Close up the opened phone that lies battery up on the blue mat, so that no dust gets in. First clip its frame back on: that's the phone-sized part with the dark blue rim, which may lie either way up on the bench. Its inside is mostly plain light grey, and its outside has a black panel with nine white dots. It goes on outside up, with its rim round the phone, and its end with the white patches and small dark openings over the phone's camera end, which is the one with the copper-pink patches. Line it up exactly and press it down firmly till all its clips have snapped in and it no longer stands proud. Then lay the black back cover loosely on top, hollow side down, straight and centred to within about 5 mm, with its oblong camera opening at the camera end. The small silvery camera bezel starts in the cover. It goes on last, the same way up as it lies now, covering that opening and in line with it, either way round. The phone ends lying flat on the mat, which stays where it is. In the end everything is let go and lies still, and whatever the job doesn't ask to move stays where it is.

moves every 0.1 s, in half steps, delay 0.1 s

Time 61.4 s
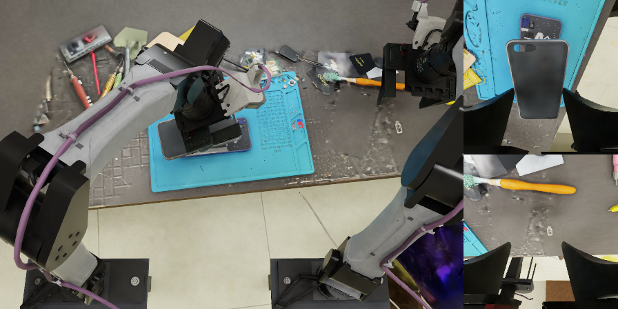C573 R595699338495599516600505501088 L494696320532595505525497403080

R532566454468478493500 L500536513506522512490
R518554461476486499500 L504524511503510502490
R510546464480492500500 L507518508
R501540468483494502500 L505516504
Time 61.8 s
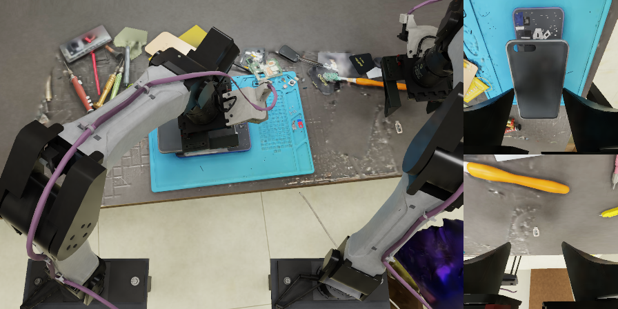C573 R600704336501600506599498511088 L493700321525597505512502401080

R493540472484494505500 L504516501497496498490
R491540473484494505500 L504516501497496498490
R492540471484496505500 L504516501497496498490
R495540471484496505500 L504516501497496498490
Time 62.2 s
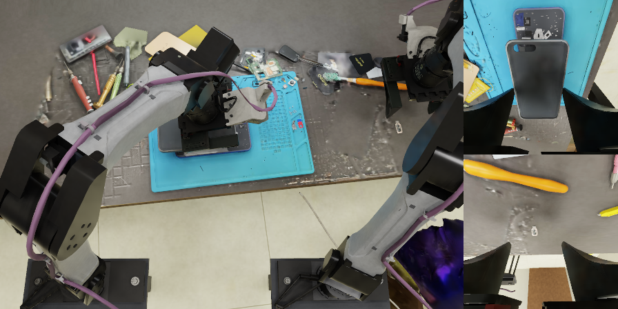C573 R601704336502600506599497512088 L493700322525597505511502401080

R495540471484498505500 L504516501495496496490
R495540471485498506500 L504516501495496496490
R495540471485498506500 L502512497495496496490
R495540471484498508500 L504508498497496498490
R493540470485496506500 L504508498497496498490
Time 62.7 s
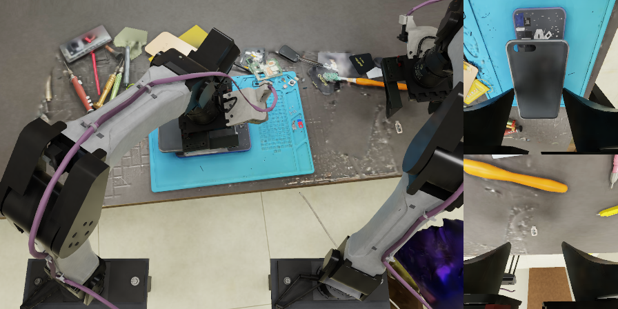C573 R601704336502600506599497512088 L493701322525597505511502401080

R493540472485496506500 L506506499498496496490
R492540471484496505500 L504506501498496496490
R493538472485498506500 L504506498498496496490
R495538471485498506500 L504506498497496498490
R493538472485498506500 L504506498497496498490
R493538472485498506500 L504504501498496496490
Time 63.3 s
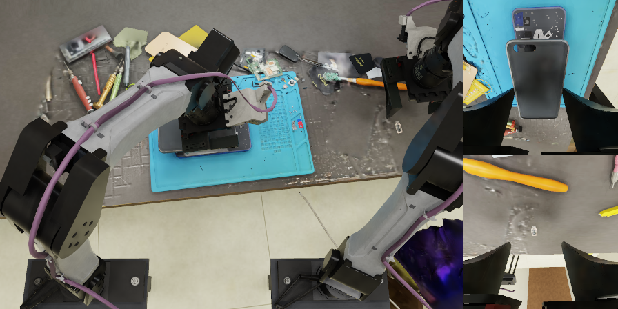C573 R601704336502600506599497512088 L493701322525597505511502401080

R493538472485498506500 L504504501498496496490
R493538472485498506500 L504504501498496496490
R493538472485498506500 L504504501498496496490
R493538472485498506500 L506504499498496496490
R494534475486498505500 L504504498497496498490
R496522482489498504500 L502504497
R499508492 L502504497
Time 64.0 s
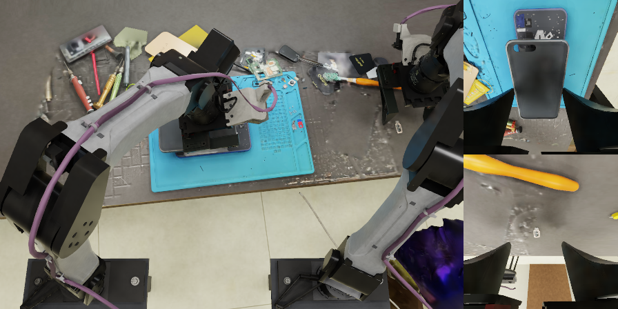C573 R600708333500600501599500513088 L493701322525597505512502401080

R501502496 L502504497
L502504497
L502504497
L502504497
R504500495500500500460 L514494505501500496490
R508500496500502500460 L522486514505502494490
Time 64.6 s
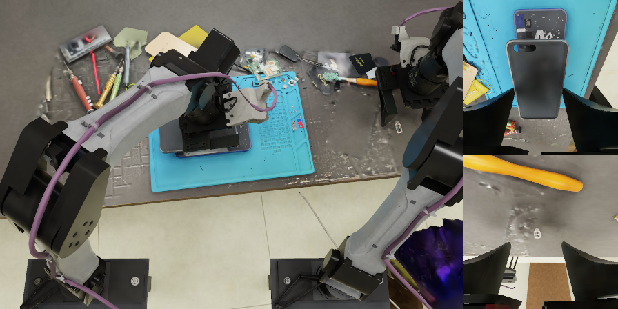C573 R600709333500600499599501514079 L493702322525597505512502401080

R506502495500502500460 L529488515505502494490
R506504492500502500479 L535492517505502494490
R506508492500502500487 L545496517503500492490
R504514491 L549498518504500491490
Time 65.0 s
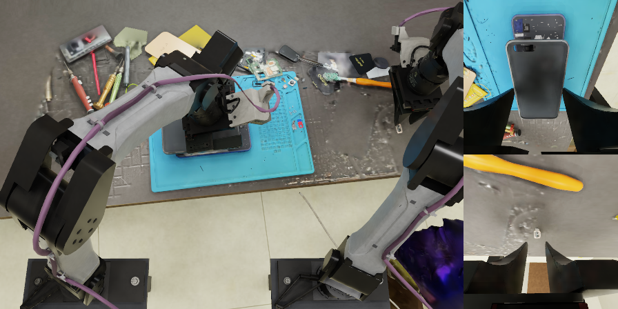C573 R600709332499600499599501514029 L495703322526597504512501401080

R506520495 L548498516504498491490
R506524495 L543496516503498492490
R505526494 L528506506499498494490
R505526494 L516514499497500498490
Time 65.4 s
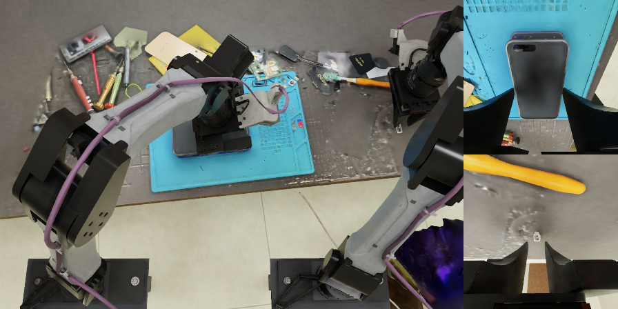C573 R600711332500600500599500514028 L500706322527596503513500401080

R505524494 L510512497
R505520494 L508512499
R505514494 L507510498
R505512494 L505512496
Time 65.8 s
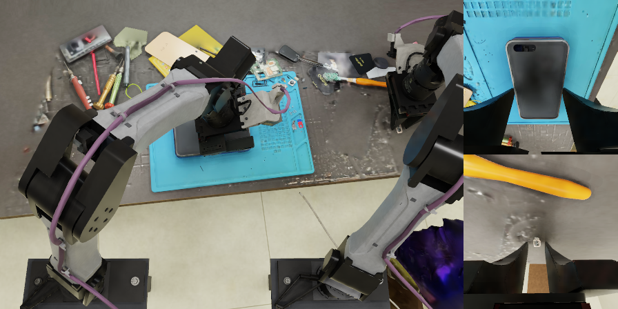C573 R600714332499600499599501514028 L501708322528596503513499401080

R502508497 L504508495
R498508499500500500500 L505506496
R498506499 L501504498502500501490
R498506499 L499502502
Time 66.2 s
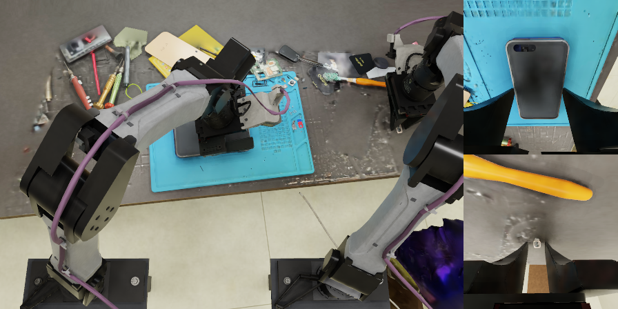C573 R600714332499600499599501514028 L501709322528596502513499401080

R498506499
R500506497
R500506497
R500506497
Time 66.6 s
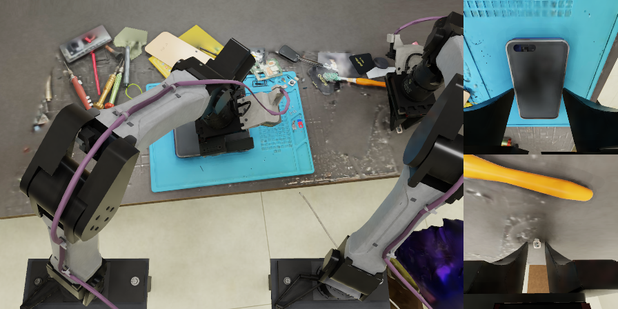C573 R600715332499600499599501514028 L501709322528596503513499401080

R498506499
R498506499
R500506497
R500506497
R500506497
R498506499
R498506499
R498506499
R500504497
R500506497
R500506497499500502482 L500500500500500500514
R498506499499500502482 L500500500500500500508
